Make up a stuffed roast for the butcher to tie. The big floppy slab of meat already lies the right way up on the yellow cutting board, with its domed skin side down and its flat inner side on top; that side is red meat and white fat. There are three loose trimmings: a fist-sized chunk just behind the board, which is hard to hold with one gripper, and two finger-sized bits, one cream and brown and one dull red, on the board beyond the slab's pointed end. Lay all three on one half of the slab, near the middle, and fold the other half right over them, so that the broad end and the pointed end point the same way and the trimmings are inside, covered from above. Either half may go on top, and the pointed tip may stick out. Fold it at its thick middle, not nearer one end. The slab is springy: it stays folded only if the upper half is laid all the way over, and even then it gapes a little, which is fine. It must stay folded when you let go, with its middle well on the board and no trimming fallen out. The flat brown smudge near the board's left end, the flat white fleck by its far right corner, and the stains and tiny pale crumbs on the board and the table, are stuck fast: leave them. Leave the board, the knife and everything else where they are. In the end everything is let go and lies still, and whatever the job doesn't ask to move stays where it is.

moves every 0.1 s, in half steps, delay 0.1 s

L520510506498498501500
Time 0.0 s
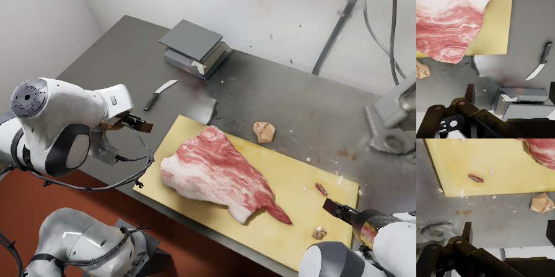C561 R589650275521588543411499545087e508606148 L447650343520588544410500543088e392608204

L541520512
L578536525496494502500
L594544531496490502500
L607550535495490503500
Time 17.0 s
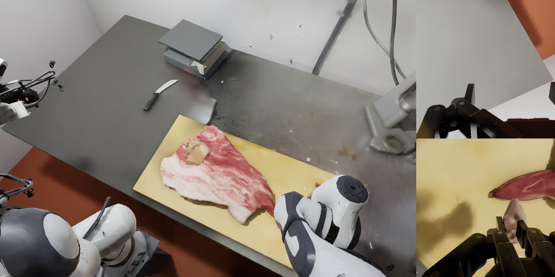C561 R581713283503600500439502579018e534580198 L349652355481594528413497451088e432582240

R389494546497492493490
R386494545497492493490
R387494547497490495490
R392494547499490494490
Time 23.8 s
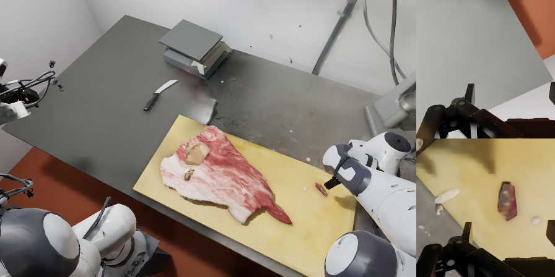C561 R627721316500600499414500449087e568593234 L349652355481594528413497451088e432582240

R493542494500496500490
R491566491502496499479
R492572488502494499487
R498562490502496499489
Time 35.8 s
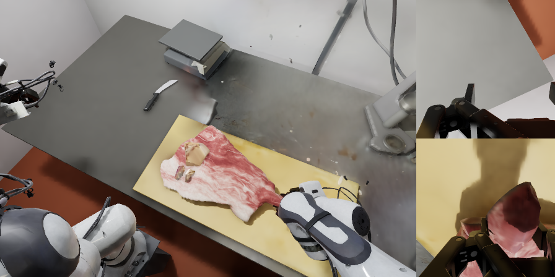C561 R569723298474591533441512420053e565584198 L349652355481594528413497451088e432582240

R466372549468492429490e365472476
R456362556464492420490e376480486
R444358560463494412490e391484503
R433358560465496408490e406488525
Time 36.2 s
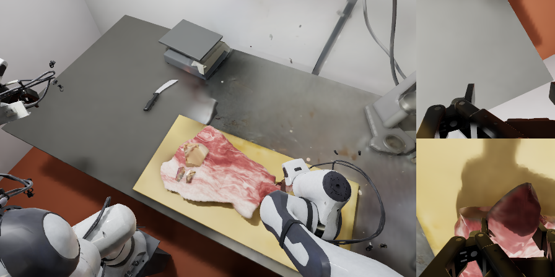C561 R563708304495598520450515415053e551581195 L349652355481594528413497451088e432582240

R420368564471498410490e420492551
R410382567477500418490e434498580
R402414564485502436490
R412446557488502452490
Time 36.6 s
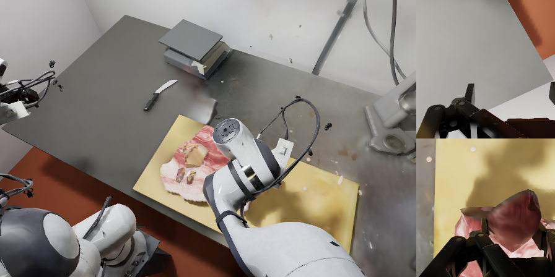C561 R546686313548588500463520409052e537580205 L349652355481594528413497451088e432582240

R415468554489502459490
R402472555489502459490
R393478555492502460490
R395482554492502460490
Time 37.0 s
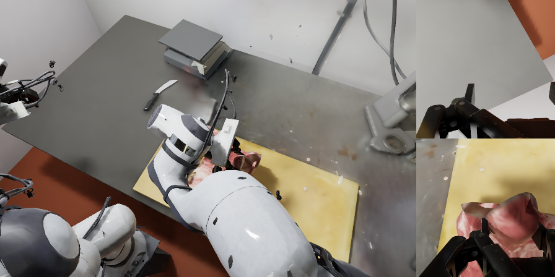C561 R526681321573568490468521408052e526587229 L349652355481594528413497451088e432582240

R392488553494502465490
R392494553497502470490
R393498551500500478490
R393500549502500481490
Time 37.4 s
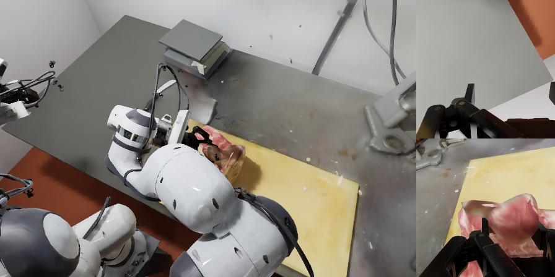C561 R505680329587547486472523407052e509604250 L349652355481594528413497451088e432582240

R389506546508494498490
R386510545513490514490
R390512543517486527490
R390520543518484533490
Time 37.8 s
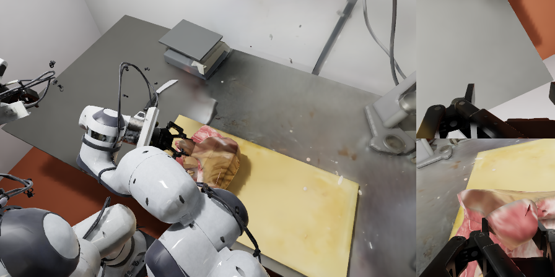C561 R482683337587548492476528407052e496620257 L349652355481594528413497451088e432582240

R395540541517480536490
R401544538517480536490
R406554536515478533490
R408562535512478530490
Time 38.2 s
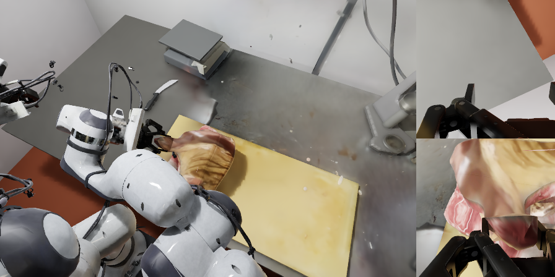C561 R461691344573568510482533407052e493622256 L349652355481594528413497451088e432582240

R427558528509484518490
R447548523505490511490
R458544520502492504490
R461548521500492504490
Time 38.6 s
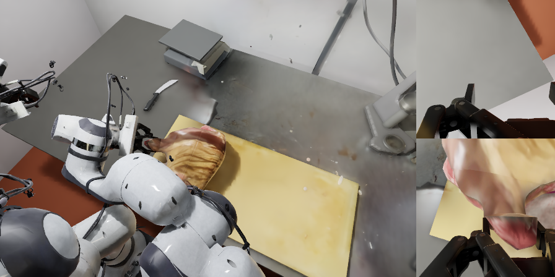C561 R448703349563575521488536407050e491626257 L349652355481594528413497451088e432582240

R470544516501494502490
R478538515
R491516509
R494508507
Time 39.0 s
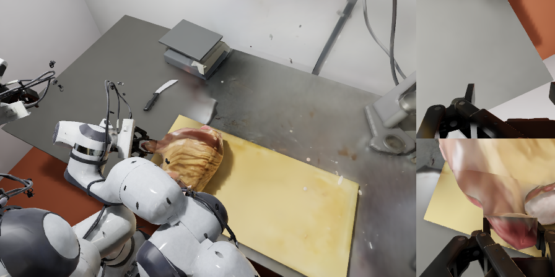C561 R443711351562575523492535407049e488634258 L349652355481594528413497451088e432582240

R494506505
R495504504
R495506504501498502539
R495506504501498502539
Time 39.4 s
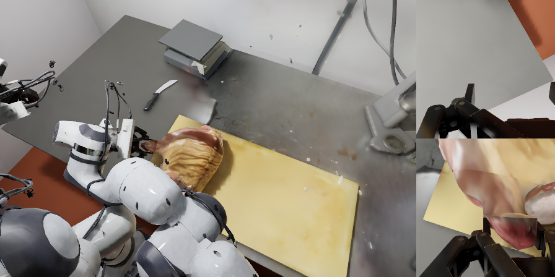C561 R443711351562575523492535407049e487635258 L349652355481594528413497451088e432582240

R495504504501498502539
R504498500499502498530
R504496500500500500521
R503498501500500500512
